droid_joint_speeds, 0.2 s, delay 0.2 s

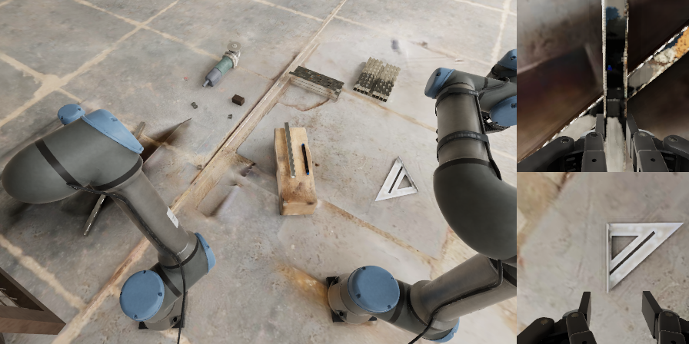R joints -114 -98 -90 -81 90 145, 452 -648 275, 1 -1 -100, -17 98 -1, 49. L joints -49 -117 -104 -50 90 182, 531 594 35, -1 0 -100, -62 79 1, 20. Camera -115 11 1007, 53 -2 -85, -3 -100 1

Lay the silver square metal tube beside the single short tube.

[0.00, 0.00, 0.00, 0.00, 0.00, 0.00, 0.44, -0.02, 0.12, 0.02, -0.14, 0.00, -0.05, 1.00]
